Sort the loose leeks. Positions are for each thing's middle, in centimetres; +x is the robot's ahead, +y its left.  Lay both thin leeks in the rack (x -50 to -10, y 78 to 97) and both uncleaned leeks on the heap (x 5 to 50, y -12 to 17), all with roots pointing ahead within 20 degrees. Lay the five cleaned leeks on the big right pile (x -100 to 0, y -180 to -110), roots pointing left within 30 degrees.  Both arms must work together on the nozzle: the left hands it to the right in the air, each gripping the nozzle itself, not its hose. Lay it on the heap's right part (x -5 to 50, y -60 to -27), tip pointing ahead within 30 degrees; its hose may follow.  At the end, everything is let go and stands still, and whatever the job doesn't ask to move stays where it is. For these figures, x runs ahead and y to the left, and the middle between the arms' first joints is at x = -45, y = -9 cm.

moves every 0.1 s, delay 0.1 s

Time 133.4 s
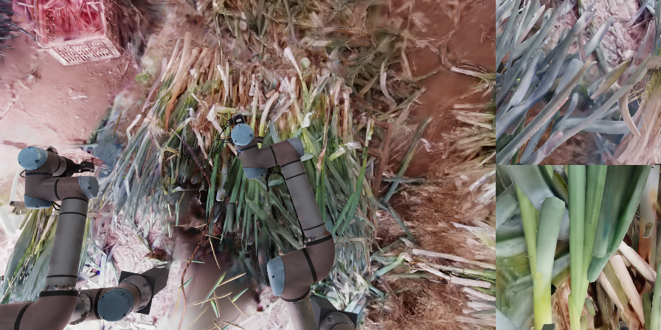C580 R495839338505598520401502515046 L326825295500600499404500473087

hold
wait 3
R501505500
R501511501
R502528502500502500500
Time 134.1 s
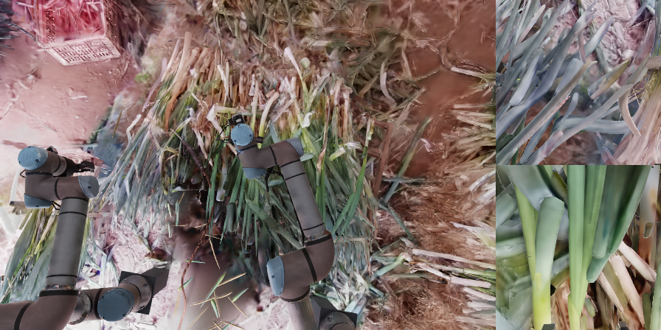C580 R495840338505598520401502515046 L326825296500600499404500473087

R503542504
R504557505500504500500
R505568506500504499500
R506569508500503499500
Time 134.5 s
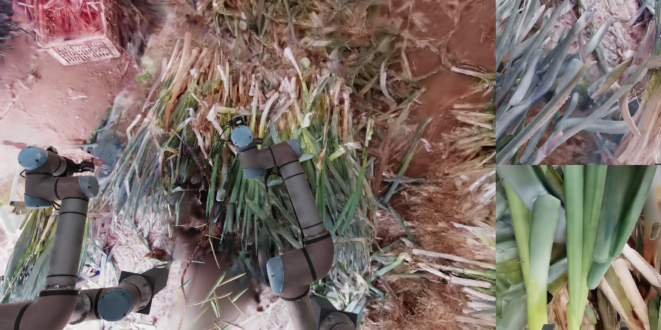C580 R495849339506598520401502516046 L326825296500600499404500473087

R506568509
R506558509
R505548508
R505537507
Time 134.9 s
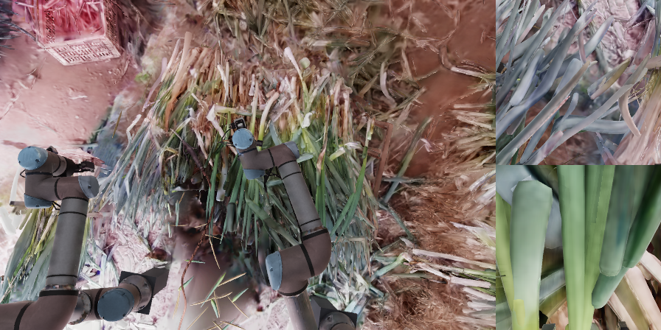C580 R496864341507598520402503518046 L326825296500600499404500473087

R504529505
R503522504
R503517503
R502512502
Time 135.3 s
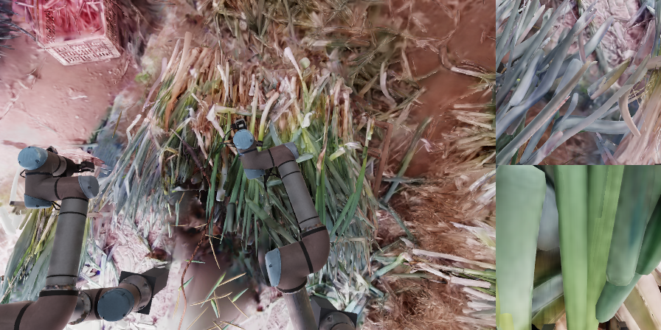C580 R497872342507598520402503518046 L326825295500600499404500473087

R502508502
R502505501500501500460
R502502501500501500460
R502501501500501500460
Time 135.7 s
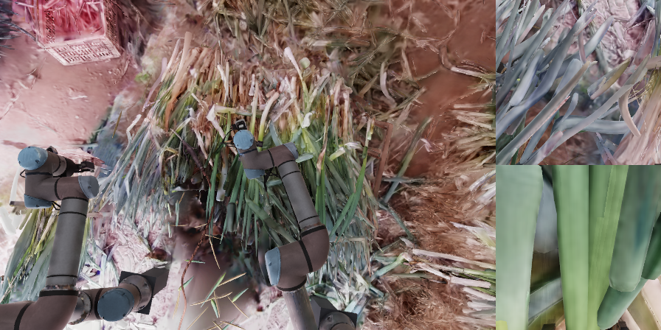C580 R497874342507598520402503518046 L326825295500600499404500473087

R502500501
R502500501500500500463
R501500501500500500475
R501500501500500500476
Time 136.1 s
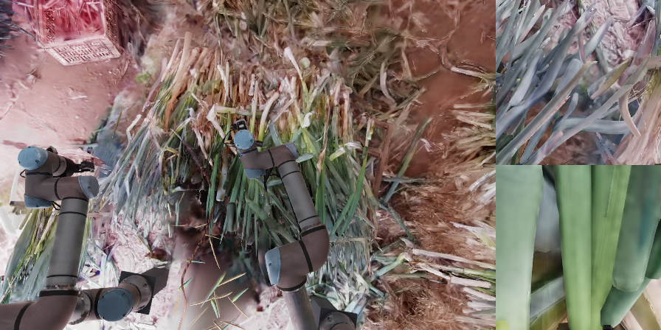C580 R497874343507598520402503519024 L326825295500600499404500473087

R501500501500500500476
R500500500500500500476
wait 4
R499494499
R499489499
R500472499
R501456499
R508437496
R514425492
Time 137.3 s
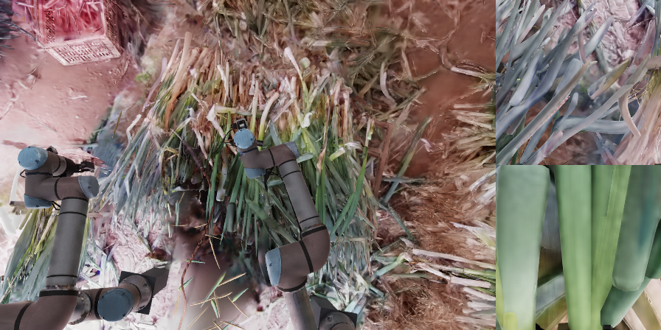C580 R498870342507598519402503519024 L326825295500600499404500473087

R522424488
R527428484
R525443485
R521455487
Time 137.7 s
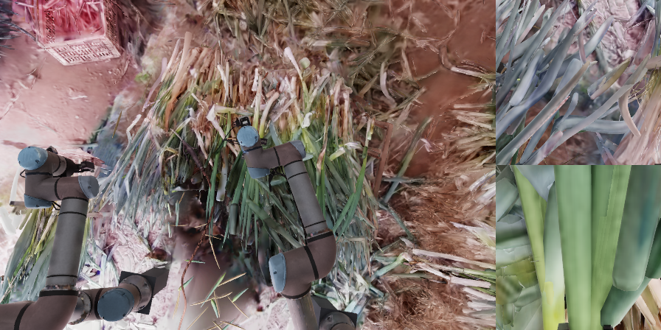C580 R502853340507598520402503519024 L326825295500600499404500473087

R514470491
R509481494
R505489497
R502493498
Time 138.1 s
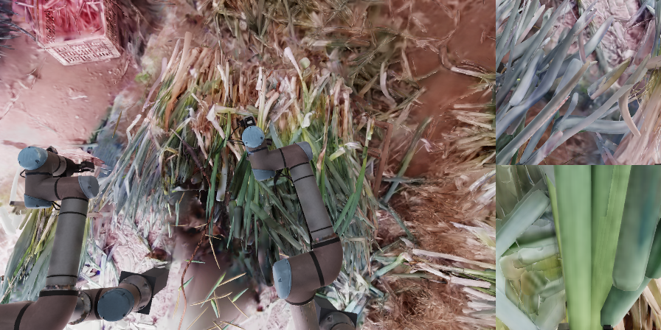C580 R506845338507598520402503519024 L326825295500600499404500473087

R501495499
R500496499
R500497500
hold
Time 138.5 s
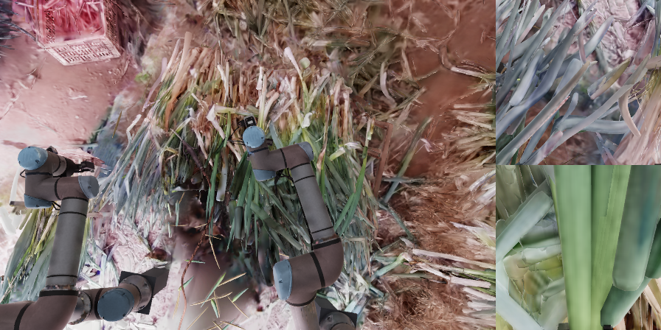C580 R506844337507598520402503519024 L326825295500600499404500473087

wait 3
R506500498
R511499497500499500490
R528498491499498500490
R542498486499497500490
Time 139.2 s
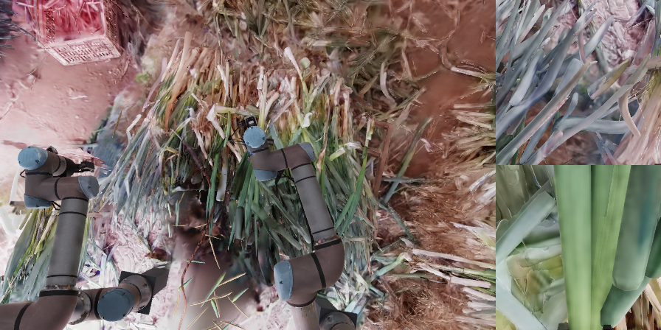C580 R508843337507598520402503519024 L326825295500600499404500473087

R564496478498496500490
R581495472498495500490
R596494467498494500490
R605493463498494499490
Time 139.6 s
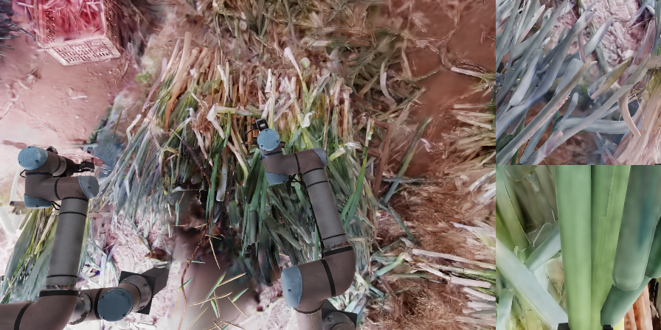C580 R521842333506598519401503516024 L326825295500600499404500473087

R610493461498493499490
R613493460498493499490
R614493459498493499490
R615493459498493499490
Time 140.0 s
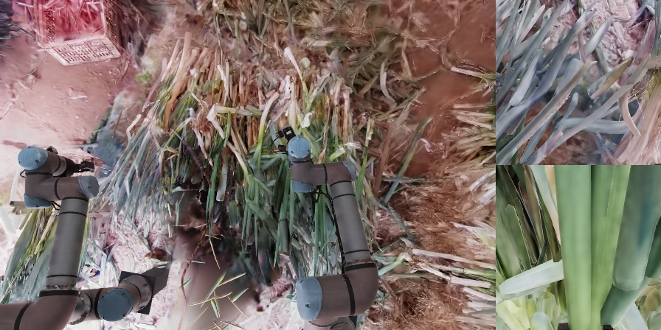C580 R548840325506598518401504510024 L326825295500600499404500473087

R615493459498493499490
R615493459497493499490
R615493459497493499490
R615493458497493499490
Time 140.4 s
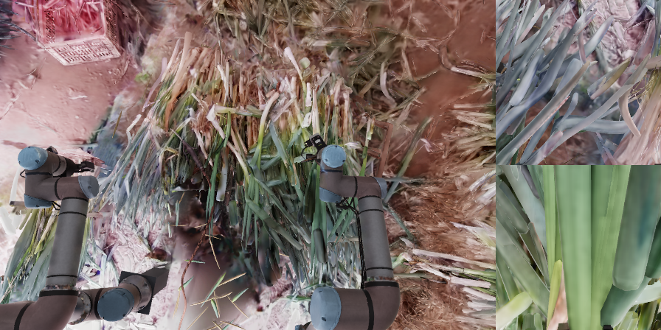C580 R576838316506598516400505504024 L326825295500600499404500473087

R614493457497492499490
R614493456497491499490
R613494454497490499490
R612494452496489499490
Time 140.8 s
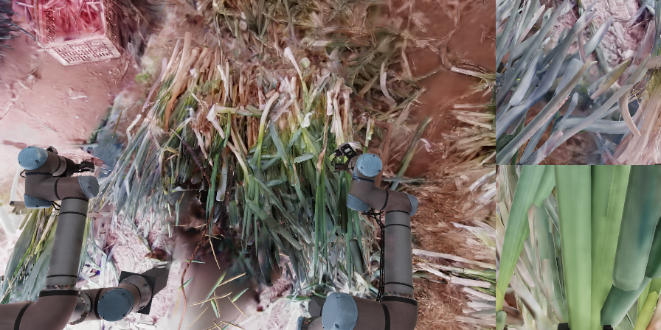C580 R604836307506599514400506498024 L326825295500600499404500473087

R611495449496488499490
R610495447495487499490
R609496445495485499490
R608496443494484499490
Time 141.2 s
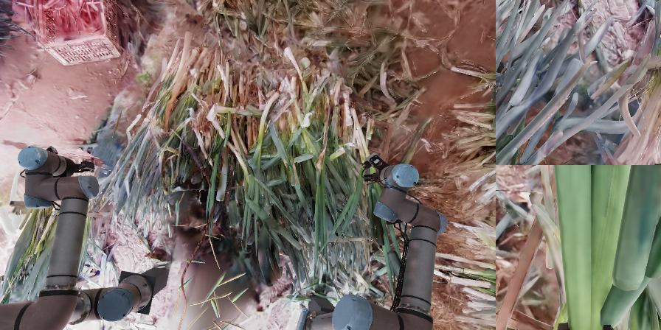C580 R632834295506599512401507488024 L326825295500600499404500473087

R607497440494482499490
R606497438494481498490
R604498435493480498490
R603499433493479498490
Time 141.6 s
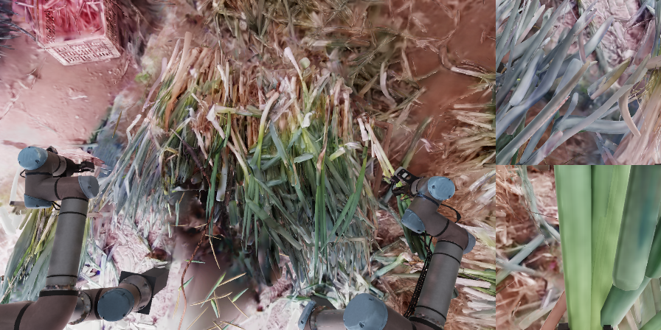C580 R658833282505600508404507473024 L326825295500600499404500473087

R602499432492478498490
R603498432493478498490
R603498432493478498490
R603499432492478498490
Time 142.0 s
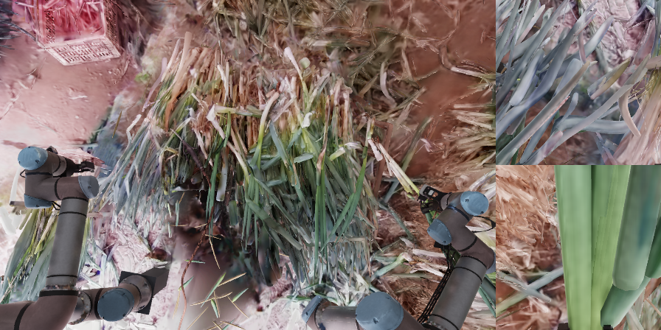C580 R683832267506600503410507456024 L326825295500600499404500473087

R601500429492477498490
R599500427492477497490
R596502422492477497490
R592503418492477498490
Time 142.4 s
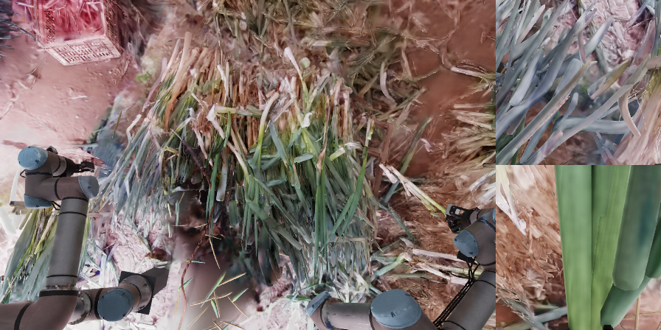C580 R708832250509600498421506440024 L326825295500600499404500473087

R587504413492476498490
R582505408492476498490
R576506403492476498490
R570508399492476497490
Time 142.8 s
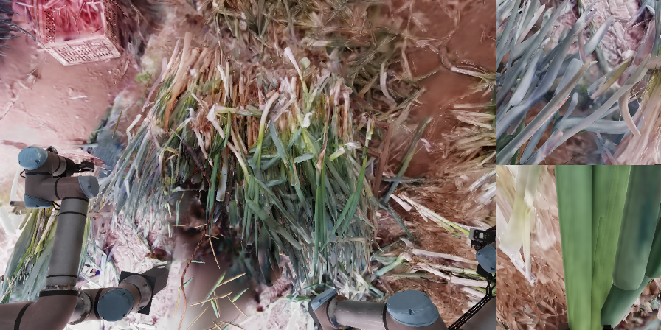C580 R730832230511599494434503425024 L326825295500600499404500473087

R563509394492477497490
R556512391492477498490
R552512388492477498490
R549512387492477498490
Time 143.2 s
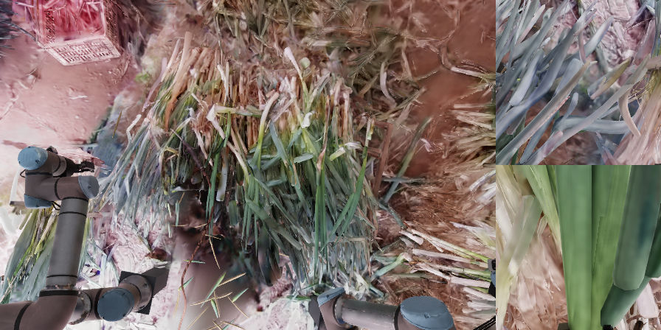C580 R745833209515598491448500414024 L326825295500600499404500473087

R545512392492478498490
R541513397493480498490
R534524414494484498490
R529537428495487499490
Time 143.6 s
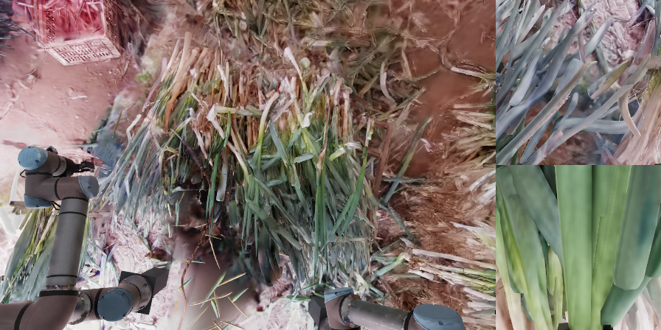C580 R759836180520597488467495406024 L326825295500600499404500473087

R521551448497491499490
R516561464498494500490
R510559477499497500490
R506554486
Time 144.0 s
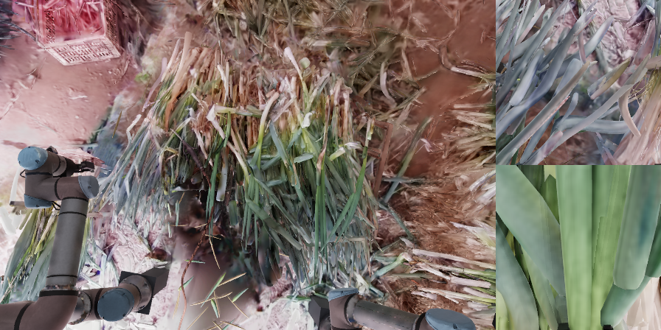C580 R765846166522597487475492403024 L326825295500600499404500473087

R503544492
R501536496
R500525498
R500517499
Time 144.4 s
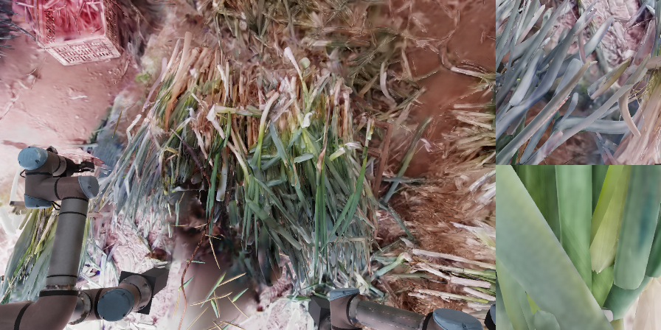C580 R766857163522597486476492403024 L326825295500600499404500473087

R499511500500500501523
R499507500500500501523
R499505500500500501523
R499504500500500500523
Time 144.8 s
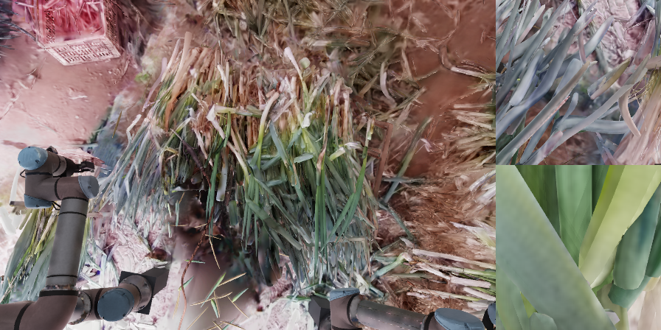C580 R766859163522597486476492403024 L326825295500600499404500473087

R499503500500500500522
R499503500500500500507
R499502500
hold
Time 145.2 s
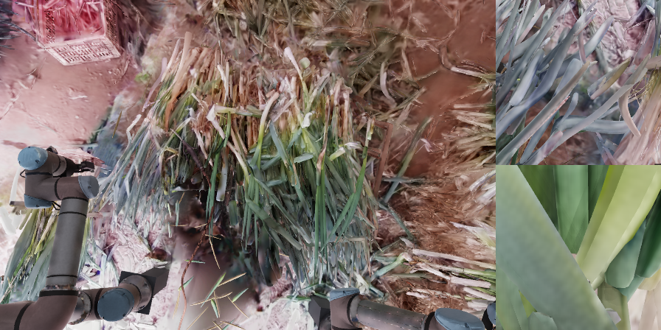C580 R766860163522597486476492403047 L326825295500600499404500473087

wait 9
R499494501
R498488502
R494471504
R491456507
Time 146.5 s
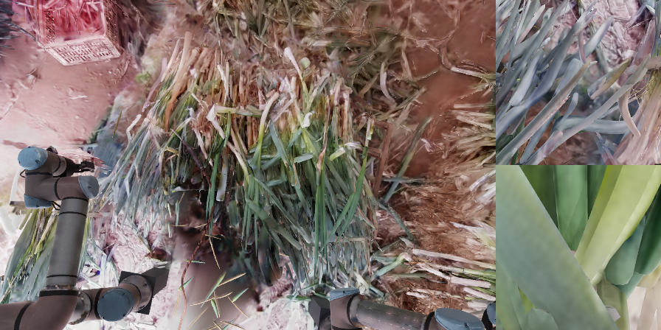C580 R766859163522597486476492403047 L326825295500600499404500473087

R481441514500501500500
R472430520501502500500
R455434530502505500500
R440441539503508499500
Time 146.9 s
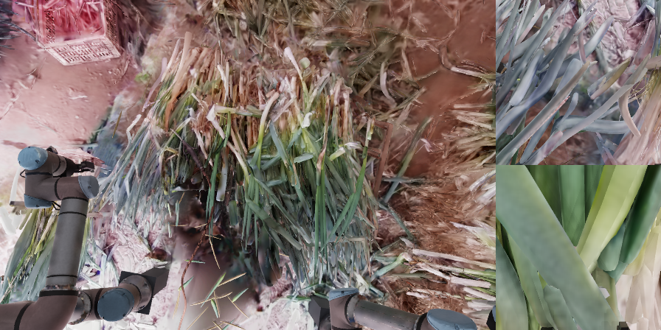C580 R762847166521597487475492403047 L326825295500600499404500473087

R424457548504511499500
R412470555504513500500
R404480560505515500500
R399486562505516500500
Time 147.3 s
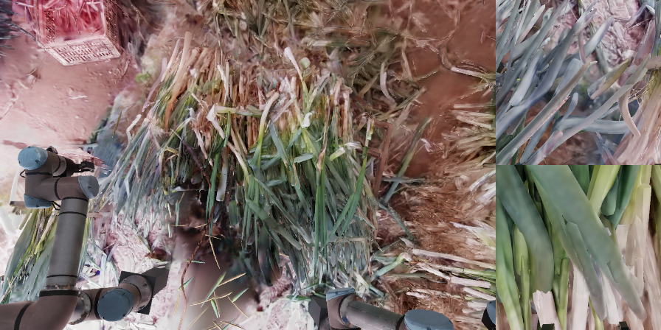C580 R745835176521597488467495406047 L326825295500600499404500473087

R397491564506516500500
R396493564506516499500
R395496564506516499500
R395498564506516499500
